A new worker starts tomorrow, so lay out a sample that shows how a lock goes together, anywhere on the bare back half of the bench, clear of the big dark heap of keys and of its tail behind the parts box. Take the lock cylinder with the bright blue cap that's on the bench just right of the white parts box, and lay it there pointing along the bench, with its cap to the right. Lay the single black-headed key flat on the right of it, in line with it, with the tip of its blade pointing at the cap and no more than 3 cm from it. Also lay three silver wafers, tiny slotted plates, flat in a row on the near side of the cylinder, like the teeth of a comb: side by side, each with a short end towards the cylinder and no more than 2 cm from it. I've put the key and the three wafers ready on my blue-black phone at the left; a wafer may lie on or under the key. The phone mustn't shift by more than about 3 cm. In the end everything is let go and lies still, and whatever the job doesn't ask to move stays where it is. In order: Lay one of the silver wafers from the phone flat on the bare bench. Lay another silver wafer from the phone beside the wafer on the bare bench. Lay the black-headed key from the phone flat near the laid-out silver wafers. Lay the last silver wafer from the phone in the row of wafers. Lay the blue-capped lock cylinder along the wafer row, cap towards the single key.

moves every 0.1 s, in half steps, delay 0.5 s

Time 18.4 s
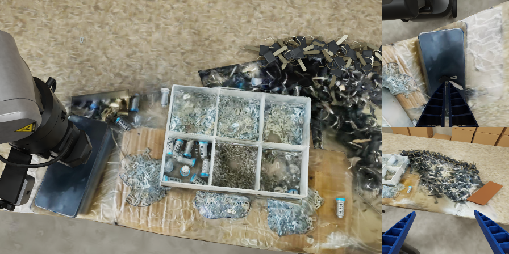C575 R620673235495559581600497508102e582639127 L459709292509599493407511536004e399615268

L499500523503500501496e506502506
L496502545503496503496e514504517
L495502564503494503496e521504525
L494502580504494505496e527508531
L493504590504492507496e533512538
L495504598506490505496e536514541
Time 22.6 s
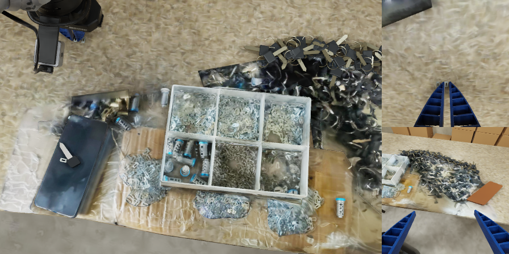C575 R620673235495559581600497508102e582639127 L456718352500600500401500511007e431632293

L500480500e504478499
L500480500e504478501
L496480501501502502520
L500482500500502500520
L500488500500500500510
L500494500
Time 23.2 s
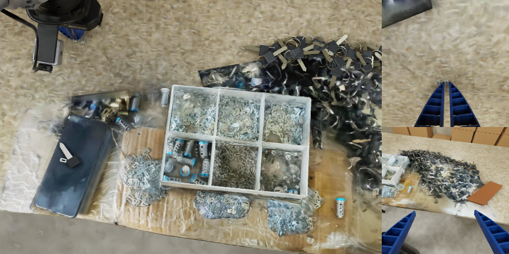C575 R620673235495559581600497508102e582639127 L457716352501600500401501511007e431630293

hold
hold
hold
L499500496e497500499
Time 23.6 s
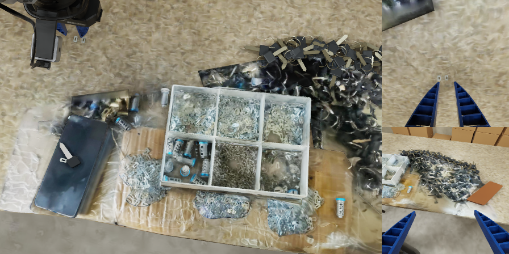C575 R620673235495559581600497508102e582639127 L456712352500600500401500512026e431628293

L499500492498496501500e493498498
L500498485498492501500e488494495
L501500477500488500500e479490492
L501498470500484500500e471486488
L501498462498482501500e468486485
L501498456498482501500e465484482
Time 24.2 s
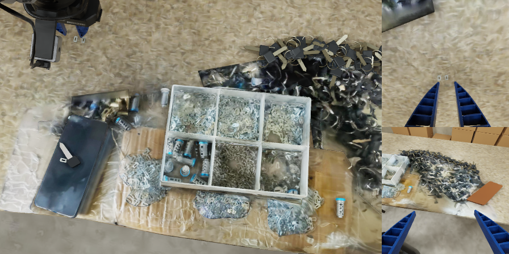C575 R620673235495559581600497508102e582639127 L456712351500600500401500510026e430627293

L502496447499480498500e460482479
L502496441499476498500e456482474
L502496432500476500500e458482473
L506494427499476498500e459482471
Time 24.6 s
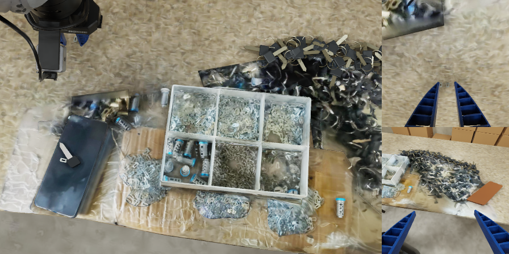C575 R620673235495559581600497508102e582639127 L456712345499600499400499498026e425625290

L507494422499476498500e459484469
L504496419499476498500e460484467
L508494418499478496500e462486466
L504494419497478497500e464488465
